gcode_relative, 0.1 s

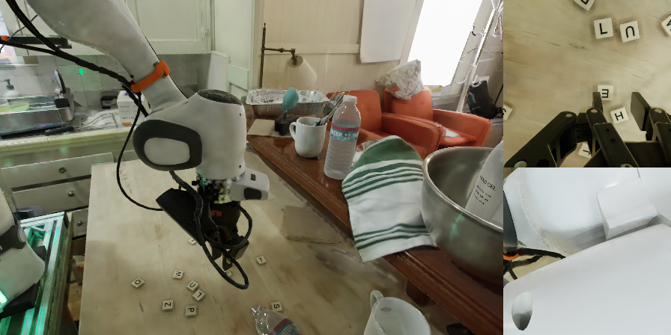R 423 -185 48, 0 -1 -100, -29 96 -1, 35. Camera 281 -592 493, 40 79 -46, 90 -43 3

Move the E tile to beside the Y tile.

G91 G1 X0.2 Y-0.9 Z-2.6 A0.0 B0.0 C0.0 S34.8
